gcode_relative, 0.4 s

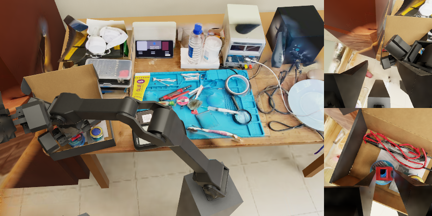R 311 137 59, 30 10 -95, 31 -95 0, 28. L 233 224 313, 61 1 -79, 1 -100 0, 55. Camera -179 10 859, 51 -19 -84, -36 -93 0

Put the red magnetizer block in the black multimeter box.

T1 G91 G1 X0.0 Y0.0 Z-0.7 A-0.6 B0.2 C0.1 S43.1
T2 G91 G1 X0.0 Y0.0 Z0.0 A0.0 B0.0 C0.0 S55.8
